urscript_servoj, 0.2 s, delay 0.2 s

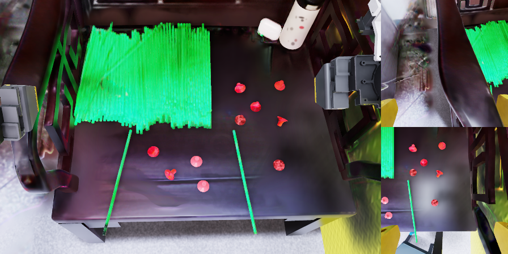R joints -10 76 93 -83 -4 -11, 272 -267 289, 40 1 -91, 4 -100 1, 86. L joints 10 51 64 -54 10 8, 259 251 293, 77 -3 -64, -4 -100 0, 86. Camera 8 7 726, 42 -6 -91, -2 -100 6
servoj([-0.1764, 1.3342, 1.6177, -1.4452, -0.0733, -0.1964]) # right
rq_move(21) # right
servoj([0.1832, 0.8836, 1.1252, -0.9496, 0.1701, 0.1429]) # left
rq_move(20) # left

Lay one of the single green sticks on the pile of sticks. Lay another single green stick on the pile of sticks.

servoj([0.0761, 1.2153, 1.3237, -1.4048, -0.0014, -0.0268]) # right
rq_move(113) # right
servoj([-0.5636, 1.0856, 1.3870, -1.3559, -0.2752, -0.4240]) # left
rq_move(101) # left
